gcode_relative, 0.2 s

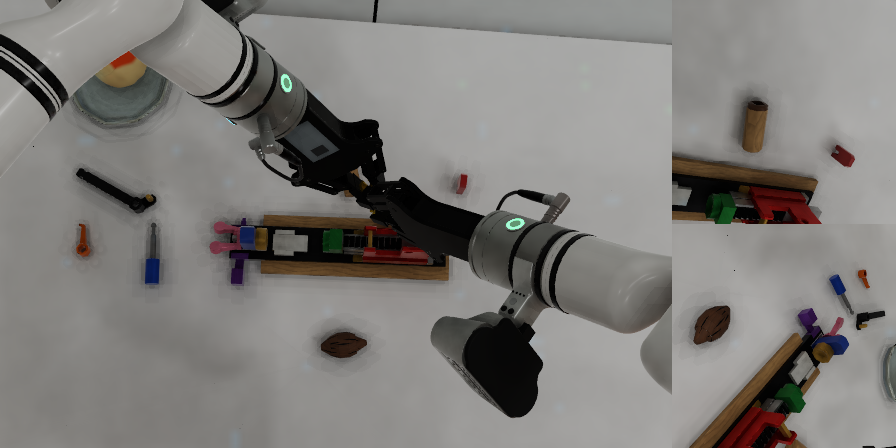R 338 -10 148, 35 62 -70, 43 55 71, 17. L 363 2 137, -20 -52 -83, 34 -83 44, 14. Camera 159 19 910, 21 1 -98, 5 -100 0

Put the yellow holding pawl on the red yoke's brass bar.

T1 G91 G1 X0.1 Y1.9 Z-0.9 A0.0 B0.0 C0.0 S16.2
T2 G91 G1 X0.0 Y0.0 Z0.0 A0.0 B0.0 C0.0 S7.2
